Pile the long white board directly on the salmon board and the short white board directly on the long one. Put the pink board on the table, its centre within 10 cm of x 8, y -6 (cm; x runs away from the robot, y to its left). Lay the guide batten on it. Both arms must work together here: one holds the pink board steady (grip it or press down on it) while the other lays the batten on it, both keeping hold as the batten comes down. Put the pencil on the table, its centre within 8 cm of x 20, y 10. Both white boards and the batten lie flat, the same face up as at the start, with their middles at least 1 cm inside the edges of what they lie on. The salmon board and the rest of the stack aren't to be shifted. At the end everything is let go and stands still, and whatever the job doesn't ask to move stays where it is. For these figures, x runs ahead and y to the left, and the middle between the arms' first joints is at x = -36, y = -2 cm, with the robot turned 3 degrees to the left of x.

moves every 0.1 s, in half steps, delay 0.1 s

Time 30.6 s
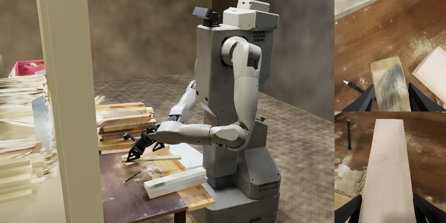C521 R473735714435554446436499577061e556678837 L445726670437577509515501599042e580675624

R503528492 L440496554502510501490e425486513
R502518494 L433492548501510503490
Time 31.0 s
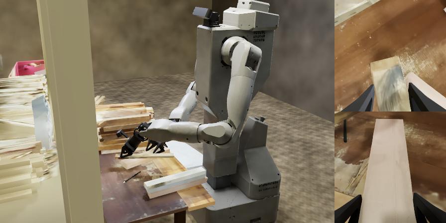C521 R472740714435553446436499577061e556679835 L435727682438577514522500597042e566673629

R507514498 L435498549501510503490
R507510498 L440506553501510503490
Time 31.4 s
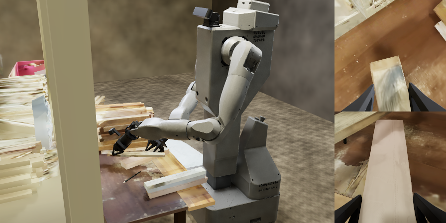C521 R472740713435553446436499577061e556679835 L423728691439577518528500596042e554672635

R507506498 L469528521e461484513
R505506498 L480530508
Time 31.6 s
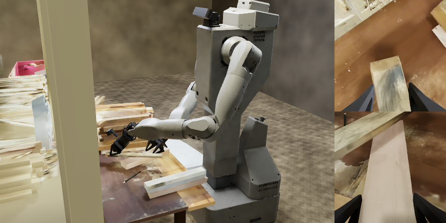C521 R472740713435553446436499577061e556679835 L420731695439577519530500595042e550671638

R504504500 L487524495
R504504500 L497528497
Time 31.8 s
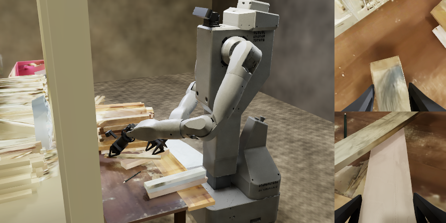C521 R472740713435553446436500577061e556679834 L418734695439577519530500595042e548670639

R504504500 L498520499
R504504500 L499512502
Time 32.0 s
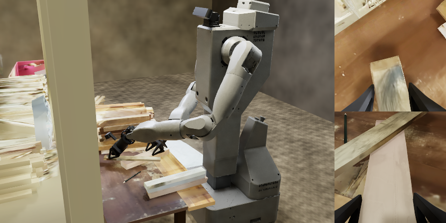C521 R472740713435553446436500577061e557679834 L418736694439577519529500596042e548670640

R504502500 L499508502
L499510502
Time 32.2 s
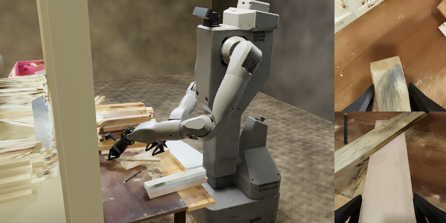C521 R472740713435552446436500577061e557679834 L418737695439577519530500596042e547670641

L500510500
L503508499
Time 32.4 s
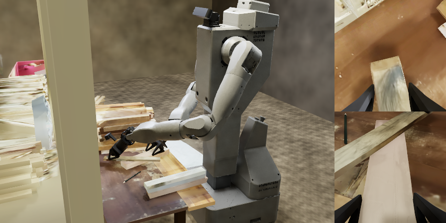C521 R472740713435552446436500577061e557679834 L417737695438576519530500596042e547670641

L503506497
L503506497
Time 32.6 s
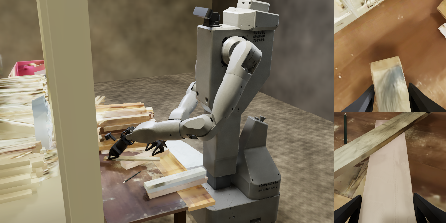C521 R472740713435552446436500577061e557679834 L417737695438576519530500596042e547670641

L503506497500502500520
L503506497500502500520
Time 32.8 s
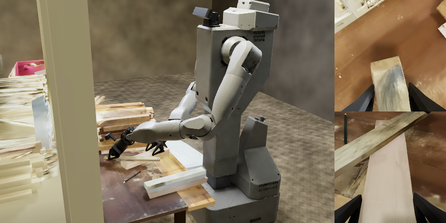C521 R472740713435552446436500577061e557679834 L417737695438576519530500595042e547670641

L501506496500500500518
L500500496
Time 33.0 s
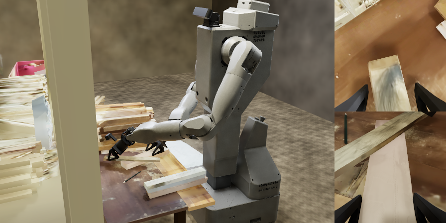C521 R472740713435552445436500577061e556679834 L418738696439576520531500595059e547670641

hold
hold
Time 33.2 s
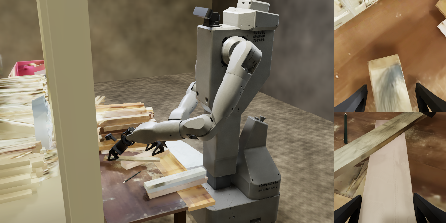C521 R472740713435552445436500577061e556679834 L418738696439576520531500595060e547670641

hold
R500500500500498500521 L499488497
R499500502500498500521 L500478500
